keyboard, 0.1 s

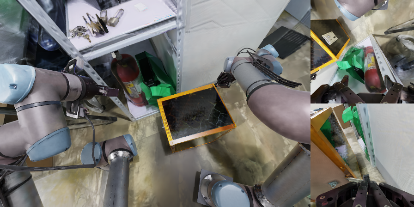R 272 770 456, -70 69 -15, 5 26 96, 0. L -254 443 281, 15 87 47, -96 1 29, 88. Camera 1048, -12 90 42, 99 14 0

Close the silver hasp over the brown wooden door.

-
